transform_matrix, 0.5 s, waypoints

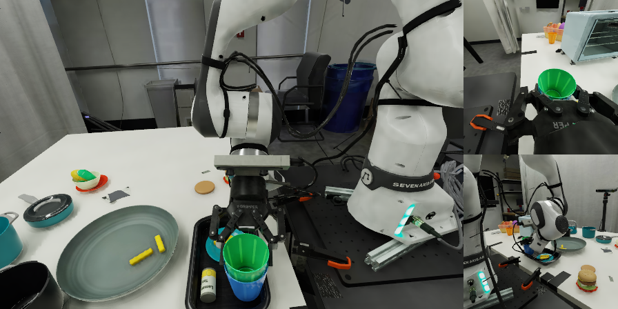R 334 126 88, 15 87 -47, 98 -18 -1, 79. Camera 365 380 449, -5 -88 -48, -100 8 -4
matrix: 0.096 0.984 0.150 0.334 0.463 -0.178 0.868 0.126 0.881 -0.014 -0.473 0.088; gripper: 0.079

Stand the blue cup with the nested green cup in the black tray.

matrix: 0.090 0.981 0.172 0.349 0.459 -0.194 0.867 0.124 0.884 0.000 -0.468 0.080; gripper: 0.088
